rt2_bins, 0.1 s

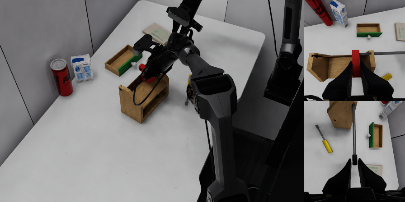R 395 -243 138, 22 37 -90, 97 -15 17, 14. L 398 -36 134, 52 -9 -85, -16 -99 1, 18. Camera -14 731 1023, 30 -57 -77, -89 -46 0

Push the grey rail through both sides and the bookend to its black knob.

0 128 128 128 128 128 128 255 128 128 127 128 128 128 245
